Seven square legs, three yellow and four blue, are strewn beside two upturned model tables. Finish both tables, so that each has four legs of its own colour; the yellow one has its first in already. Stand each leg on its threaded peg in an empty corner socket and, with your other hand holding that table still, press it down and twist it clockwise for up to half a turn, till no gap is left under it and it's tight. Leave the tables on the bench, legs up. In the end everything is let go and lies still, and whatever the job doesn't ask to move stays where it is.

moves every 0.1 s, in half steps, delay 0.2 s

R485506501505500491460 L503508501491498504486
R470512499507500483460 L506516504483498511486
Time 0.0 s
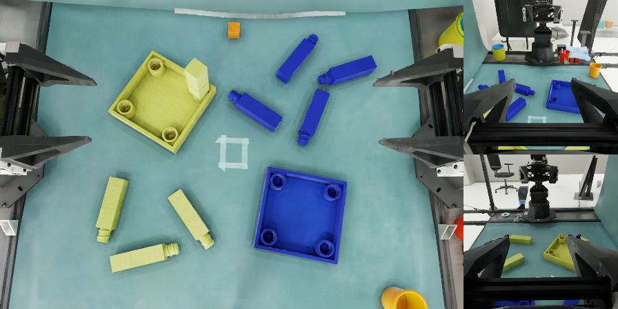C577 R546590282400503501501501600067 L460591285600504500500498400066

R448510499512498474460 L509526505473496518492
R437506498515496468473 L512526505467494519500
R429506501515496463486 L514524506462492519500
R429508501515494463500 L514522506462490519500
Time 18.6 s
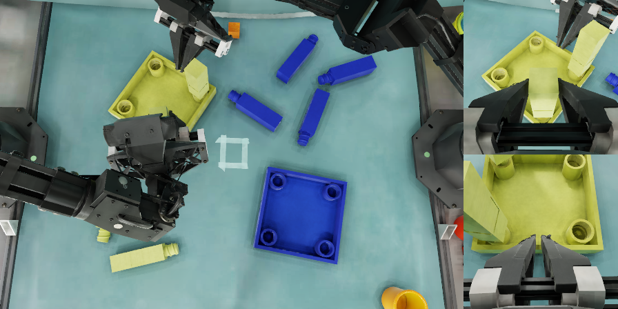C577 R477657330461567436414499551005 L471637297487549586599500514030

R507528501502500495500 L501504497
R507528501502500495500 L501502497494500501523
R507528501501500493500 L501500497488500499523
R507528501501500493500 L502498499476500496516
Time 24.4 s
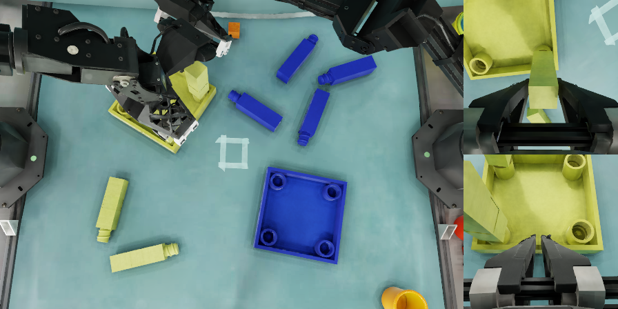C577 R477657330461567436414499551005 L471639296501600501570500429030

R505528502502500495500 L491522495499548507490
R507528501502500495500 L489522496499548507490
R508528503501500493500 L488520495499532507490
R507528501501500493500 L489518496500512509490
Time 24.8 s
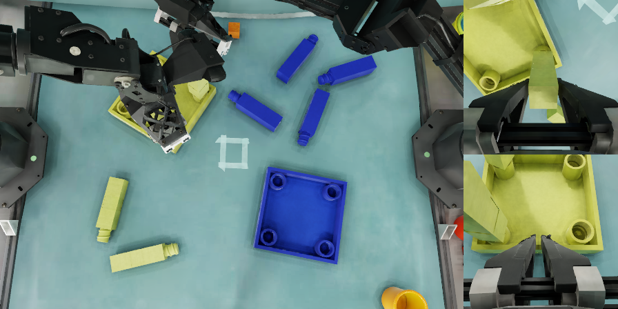C577 R477657330461567436414499551005 L472639296501600500548500412030

R507528501502500495500 L489518496499504507490
R507528501501500493500 L489518496500502509490
R507528501501500493500 L488518495500502509490
R507528501502500495500 L488518495499502507490
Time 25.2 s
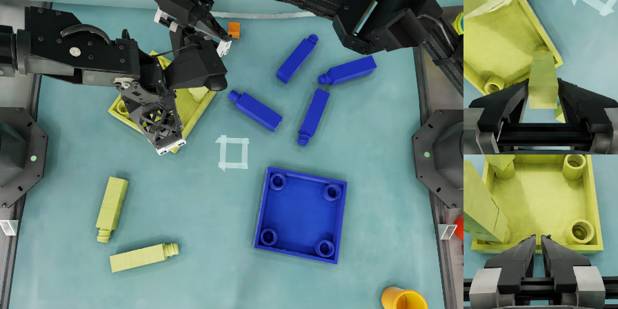C577 R477657330461567436414499551005 L472639296501600500544500410030

R507528501501500493500 L489518496499502507490
R506528499501500493500 L489518496500502509490
R507528501501500493500 L492516497499502507490
R505528502502500495500 L491516495499502507490
R506528504502502495500 L491516495499502507490
R507528501501502493500 L491516495499500507490
R507526501502500495500 L491516495499500507490
R507530501501500493500 L491516495499502507490
R507528501501500493500 L491516495499502507490
R507528501502500495500 L488518495497500508490
R507528501502500495500 L491516495499500507490
R507528501501502493500 L490518498499512507490
R507528501501500493500 L487520497499526507490
R507528501501500493500 L488520499499544507490
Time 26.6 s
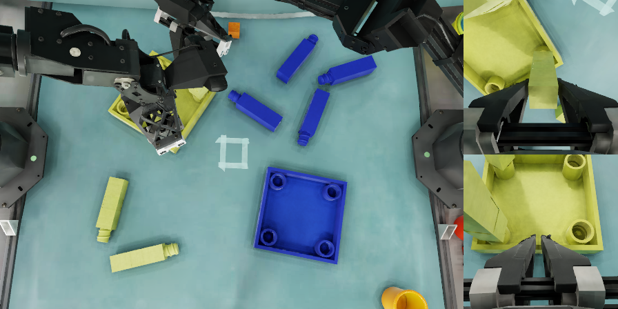C577 R477657330461567436414499551005 L472639296501600501539500408030

R507528501502500495500 L488520499498558505490
R507530501501500493500 L488520499498564505490
R507528501501500493500 L490518498498564505490
R507528501502500495500 L488520499499538507490
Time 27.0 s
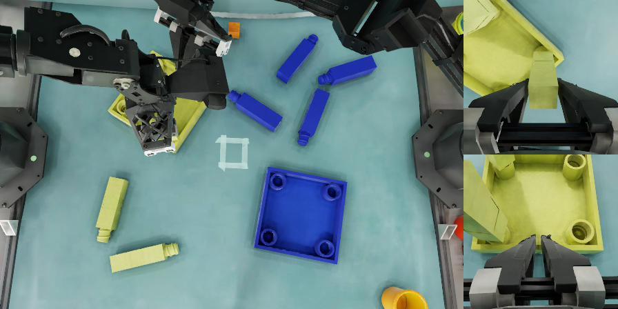C577 R477657330461567436414499551005 L472639297502600500504500400030

R507528501501500493500 L488520499499514507490
R507528501502500495500 L488520499499504507490
R507530501501500493500 L490520498499502507490
R507528501502500495500 L489520501499502507490
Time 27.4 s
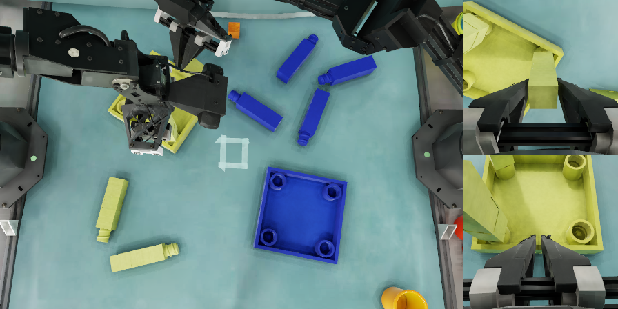C577 R477657330461567436414499551005 L472639297502600500493500400030

R507530501501500493500 L490518498499502507490
R509528500501500493500 L489518501499500507490
R507530501501500493500 L490518498499500507490
R507528501501500493500 L490518498499500507490
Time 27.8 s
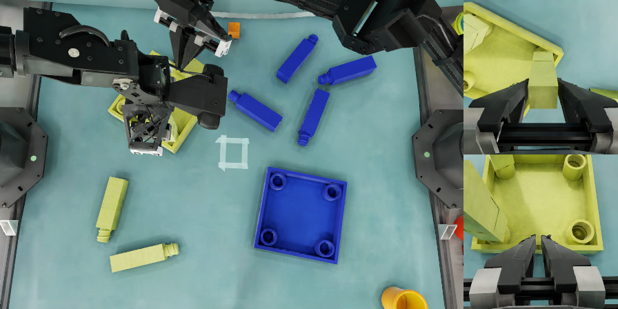C577 R477657330461567436414499551005 L472639297502600500491500400030

R507528501502500495500 L491518500499500507490
R507528501502500495500 L490518498499500507490
R507528501501502493500 L489518501499500507490
R507528501501500493500 L491518500499500507490
R507528501501500493500 L488520499499512507490
R507530501501500493500 L487520502499524507490
R508528503501502493500 L488520499499544507490
R507528501501500493500 L487520500499556507490
R507528501502500495500 L489520501499564507490
R509530500501500493500 L489520501499566507490
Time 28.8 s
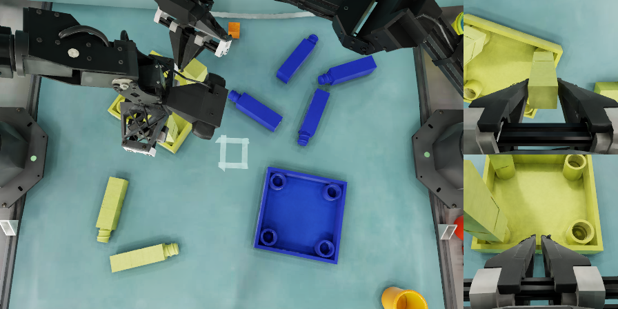C577 R477657330461567436414499551005 L472639297502600500469501405030

R507528501501502493500 L489520501499542507490
R507528501501502493500 L489520501499520507490
R507528501502500495500 L491518500498510505490
R507528501501500493500 L491518500499508507490
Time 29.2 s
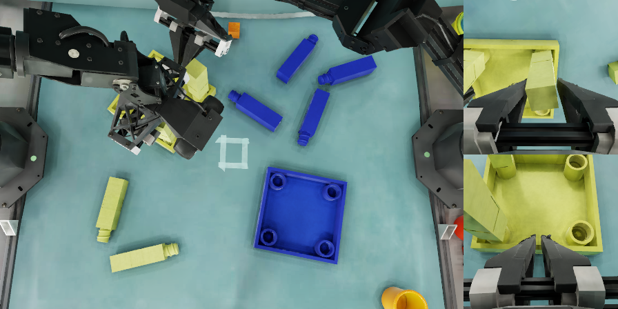C577 R477657330461567436414499551005 L472640297501600500447500416032

R506528499501500493500 L491518500499508507490
R506528499501500493500 L491518500498506505490
R507528501502500495500 L493518499500506504490
R507530501501500493500 L493518499498506505490
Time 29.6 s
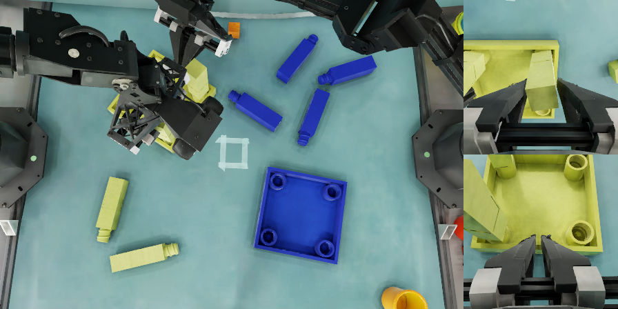C577 R477657330461567436414499551005 L472640297501600500446500416032

R507528501501500493500 L491520500499506507490
R507528501502500495500 L493518499501506506490
R506528499502500495500 L493516499498506505490
R507528501501502493500 L491518500501504506490
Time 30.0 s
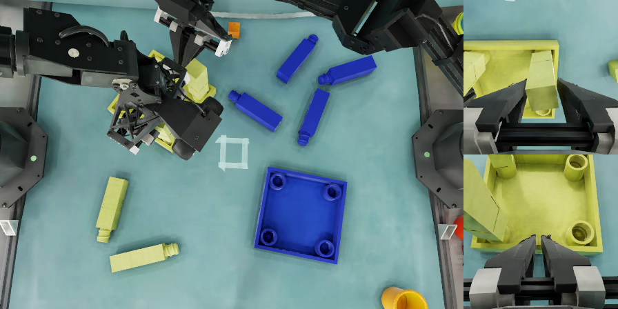C577 R477657330461567436414499551005 L472640297501600500445500417032

R507528501501500493500 L491518500501504506490
R507528501501500493500 L491518500501504506490
R508528498501500493500 L491518500499504507490
R509528500501500493500 L491518500499504507490
R508530498501500493500 L493518499498504505490
R507528501502500495500 L493518499500504504490
R507528501502500495500 L491518500500504504490
R508530498501500493500 L491518500498504505490
R507528501501500493500 L491518500498504505490
R504514500500500496500 L496510500499504507525
R502504504502500499500 L501500502499504507525
R500490500 L501482502500500504517
R500476500 L509464500
R494462505501506497500 L512440501
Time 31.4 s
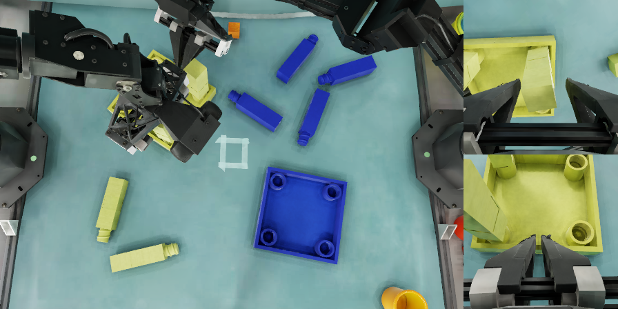C577 R477657330461567436414499551005 L470641297496600500443497418055

R485444505502510499500 L513416500499500494500
R470428506502520499500 L505424493498484496500
R456412506502530499500 L496442488496468502500
R452400502500534500500 L488460486496458504500
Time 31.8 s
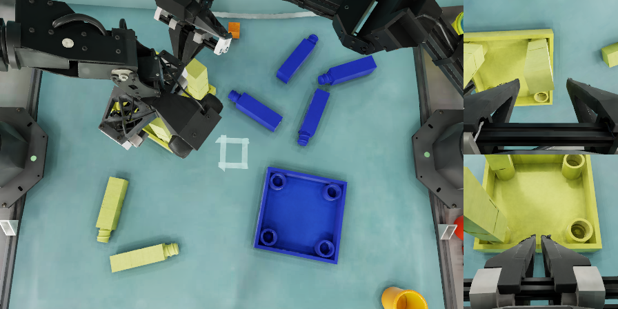C577 R477654331461568438418505557005 L469631297494600500445496417056

R449396492497532499500 L488464481496456504500
R459400489496530504500 L486472480496456504500
R469410491495530509500 L485476478496456504500
R488416488495532513500 L483482479494456505500
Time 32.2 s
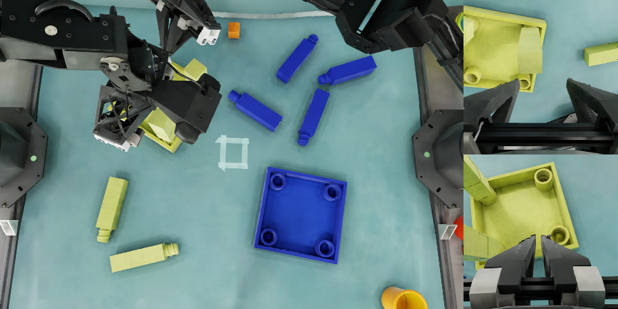C577 R470642332450568447434510574005 L465627294488599495473492404056

R501426484494534514500 L480492478494458505500
R520434472495534516500 L478502478493456508500
R531438463495534518500 L478508478493456508500
R543446452497534517500 L476512478493458508500
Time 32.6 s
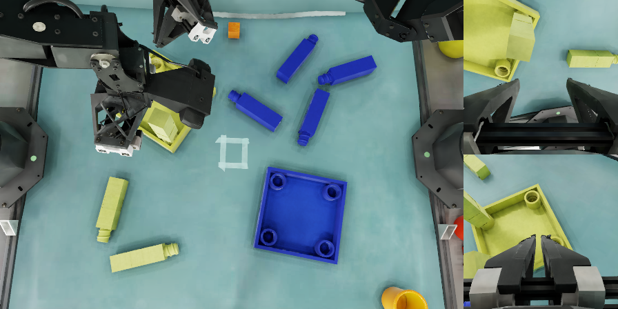C577 R472634330435563456451509587005 L461627290485598488499488401056

R550452442498532514500 L478514482493458508500
R538464450498522510500 L486510489496468504500
R537472448499524507500 L486512489496468504500
R543478443499528507500 L484516486495462507500
